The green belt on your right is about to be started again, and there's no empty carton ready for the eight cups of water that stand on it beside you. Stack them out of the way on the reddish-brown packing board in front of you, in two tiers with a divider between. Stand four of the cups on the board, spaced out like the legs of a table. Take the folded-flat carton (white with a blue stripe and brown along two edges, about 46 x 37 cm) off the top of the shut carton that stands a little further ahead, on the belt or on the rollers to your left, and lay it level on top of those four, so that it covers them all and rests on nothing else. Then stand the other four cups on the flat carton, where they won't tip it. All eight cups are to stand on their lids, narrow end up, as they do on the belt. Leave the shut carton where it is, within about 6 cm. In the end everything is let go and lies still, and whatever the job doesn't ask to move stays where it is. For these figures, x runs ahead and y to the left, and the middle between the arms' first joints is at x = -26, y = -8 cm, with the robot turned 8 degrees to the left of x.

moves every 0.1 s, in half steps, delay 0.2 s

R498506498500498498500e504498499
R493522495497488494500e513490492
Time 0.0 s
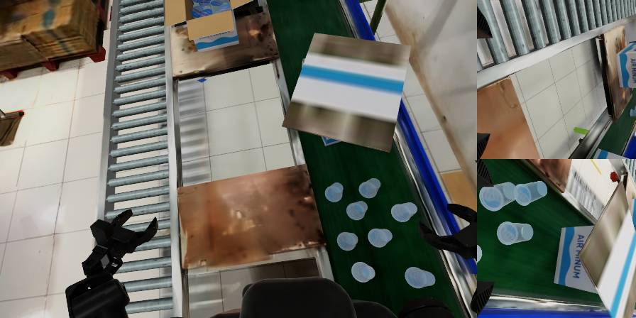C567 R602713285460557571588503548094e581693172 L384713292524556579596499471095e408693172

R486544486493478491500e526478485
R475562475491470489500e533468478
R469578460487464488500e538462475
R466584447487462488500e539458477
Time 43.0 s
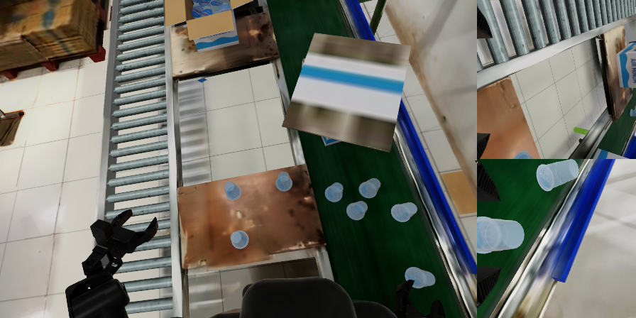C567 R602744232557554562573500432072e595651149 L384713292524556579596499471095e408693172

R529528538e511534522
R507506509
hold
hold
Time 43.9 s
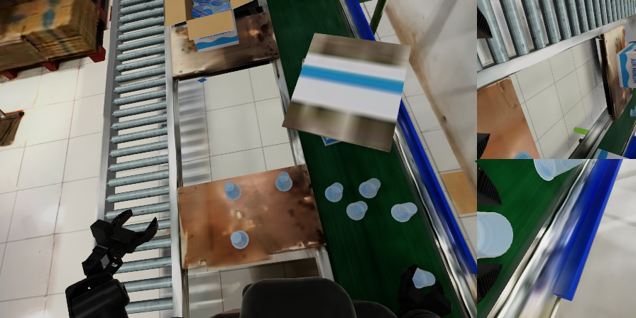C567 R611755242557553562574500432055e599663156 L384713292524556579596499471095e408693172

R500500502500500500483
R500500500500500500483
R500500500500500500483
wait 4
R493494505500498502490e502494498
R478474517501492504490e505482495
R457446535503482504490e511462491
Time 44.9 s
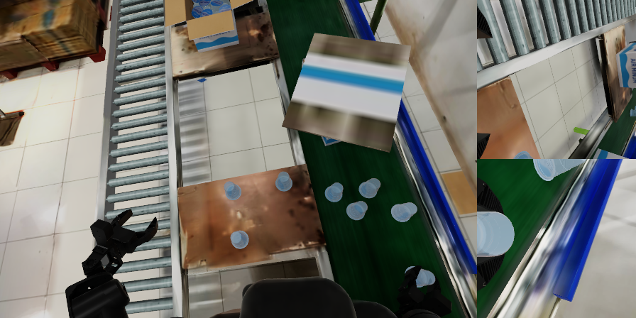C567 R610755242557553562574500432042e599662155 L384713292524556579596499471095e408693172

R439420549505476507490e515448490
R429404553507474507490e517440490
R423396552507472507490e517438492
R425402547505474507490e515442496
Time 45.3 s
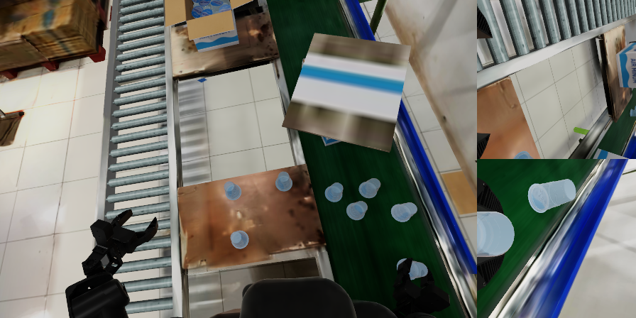C567 R600744250546554570582504443042e601655154 L384713292524556579596499471095e408693172

R441416537505478505490e512452498
R463444523504486502490e508470499
R487476508e504488501
R498492502
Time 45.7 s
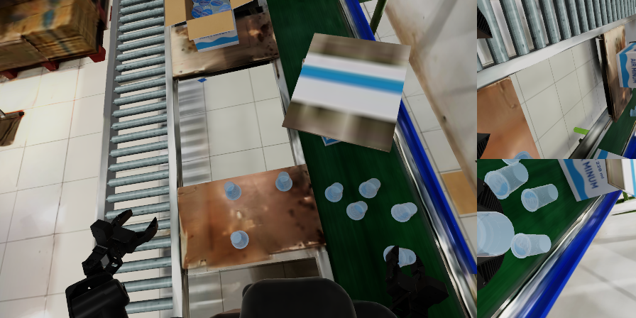C567 R586727258531554579590509458042e604645153 L384713292524556579596499471095e408693172

hold
R500496502
R500496502
hold
R500496500
R500496500
hold
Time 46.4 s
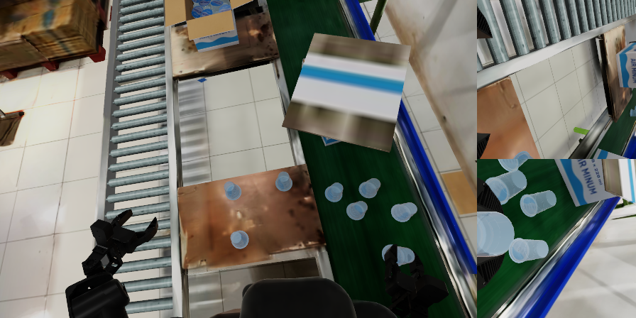C567 R585725259529554579591509460042e604644153 L384713292524556579596499471095e408693172

hold
hold
hold
hold
R489502507502496502490e500506500
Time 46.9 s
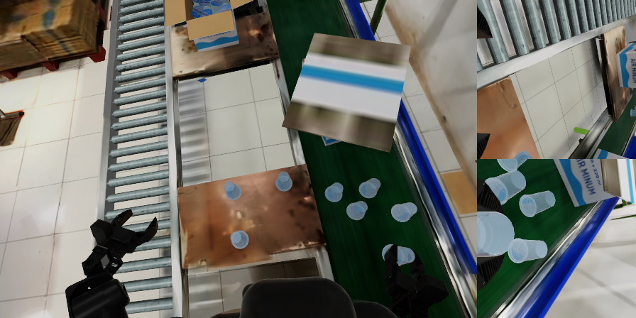C567 R585725259529553579591509460042e604644154 L384713292524556579596499471095e408693172

R461508523503486504490e499524504
R420514544505472505490e500548512
R383518560507458505490e501570520
R354520566509446505490e502584531
R336518564510440503490e501594542
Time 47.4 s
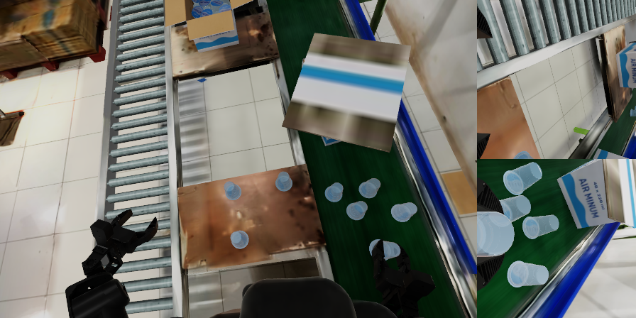C567 R573727265515552584596513474042e604651155 L384713292524556579596499471095e408693172

R325516556510434501490e499598554
R329516546508432499490e500596564
R344518534507434493490e498590574
R364520523507438489490e498582580
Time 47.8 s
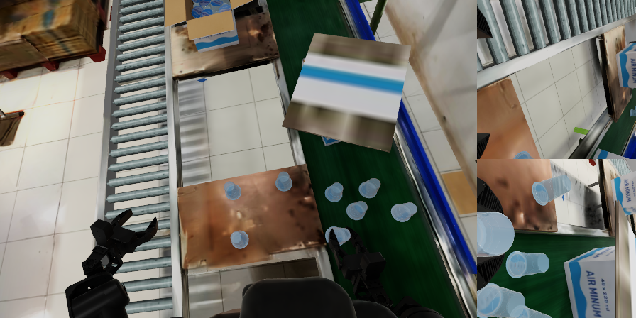C567 R538732276474548584597514521042e604669164 L384713292524556579596499471095e408693172

R387522516504446488490e498568580
R414524509502454486490e496556576
R438518510504462486490e497542566
R461516507502472488490e499528552
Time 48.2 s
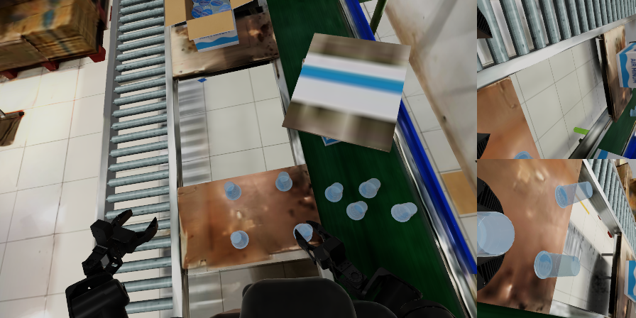C567 R511737279445549567579506561042e604684179 L384713292524556579596499471095e408693172

R479510505501484492490e500516532
R494504503501494496490e500506514
R498502502
hold
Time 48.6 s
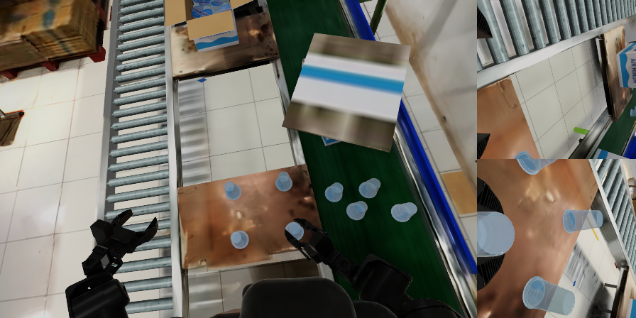C567 R504740279438553558568500573042e604689188 L384713292524556579596499471095e408693172

hold
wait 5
R500512500
R500524500
R502532500
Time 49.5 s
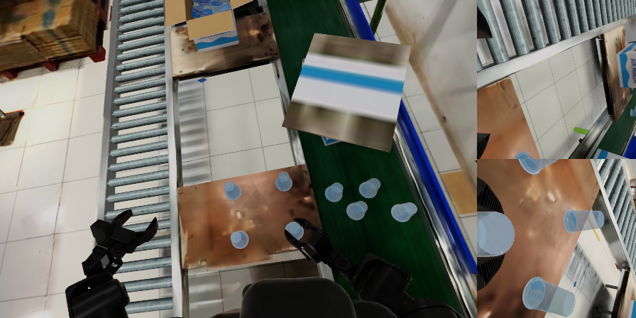C567 R504741280438553557568500574042e603690189 L384713292524556579596499471095e408693172

R500522500
R500512500
R500506500
R502504500500500500531
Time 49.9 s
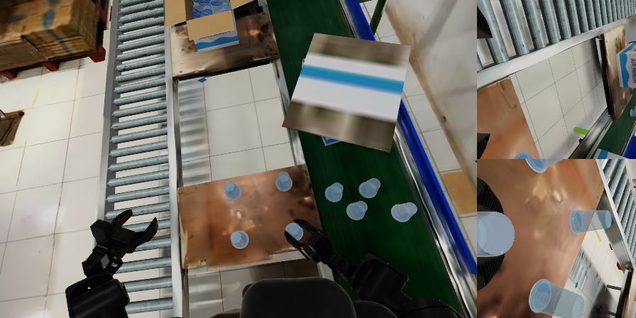C567 R504745280438553557568500574042e603690189 L384713292524556579596499471095e408693172

R502504500500500500531
R502504498500500500524
R504506499498500498510
R504506499
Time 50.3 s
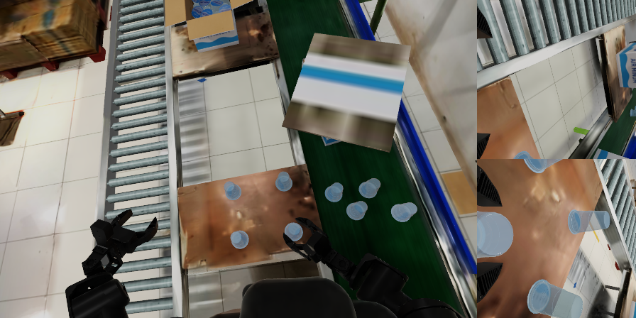C567 R504745280437553557567500574066e603690189 L384713292524556579596499471095e408693172

R502504500
R502504500
R502504500
R509494493
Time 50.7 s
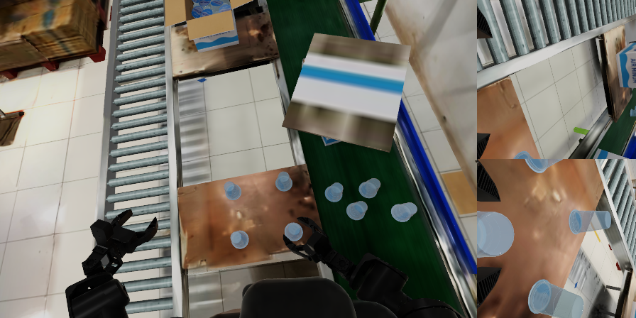C567 R504745280437553557567500574071e603690189 L384713292524556579596499471095e408693172

R514482488
R529458476
R539438467
R543428461
R543428461
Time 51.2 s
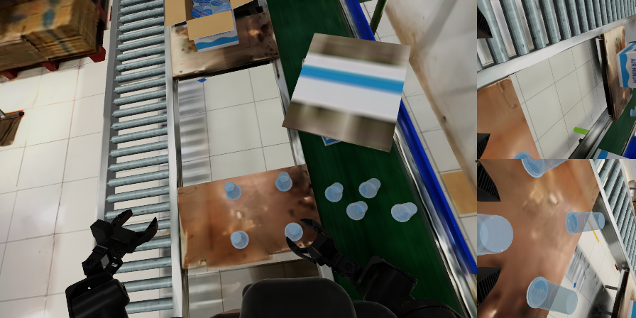C567 R507738277437553557567500574071e607685186 L384713292524556579596499471095e408693172

R532450472
R521470480
R511488489
R506500497
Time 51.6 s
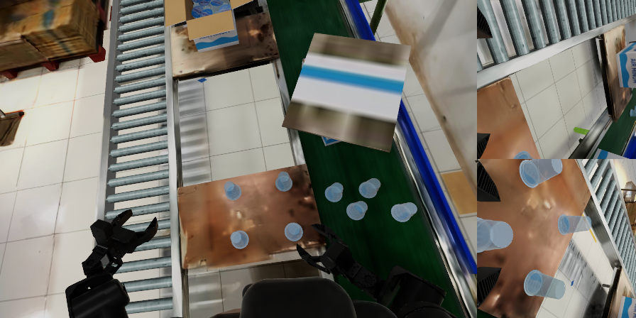C567 R514725270437553557567500574071e615673182 L384713292524556579596499471095e408693172

R504504501
R504504499
R504504499
R502504498
R502504498
R502504498
R502504498
R504504499
R504504499
R502504500
R502504500
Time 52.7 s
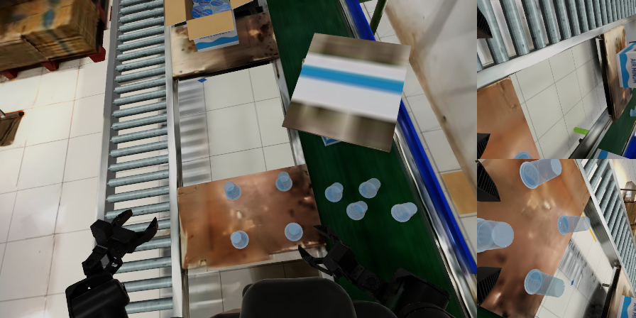C567 R515724270437553557567500574071e616671181 L384713292524556579596499471095e408693172

hold
R502504500
R502504500
R502504500
R502504500
R502504500
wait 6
R505504505e502498498
R520512521498500504500e504498502
R539518543495500509500e507498509
R565516573494502511500e508500515
R592500599496506516500e510500519
